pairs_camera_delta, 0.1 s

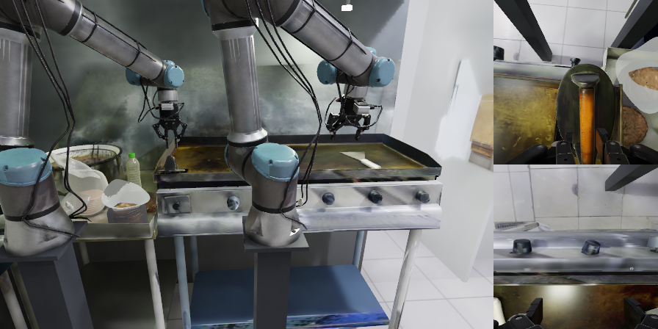R 363 -91 1078, -1 83 55, -100 2 -6, 87. L -303 -77 1175, 3 98 19, -99 6 -15, 29. Camera 465, 0 -94 -35

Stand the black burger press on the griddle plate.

R: rotation rx=-0.1 ry=+0.0 rz=+0.0 grip=+1 | L: position x=-3 y=+17 z=+2 rotation rx=-0.4 ry=-1.1 rz=-0.3 grip=+20
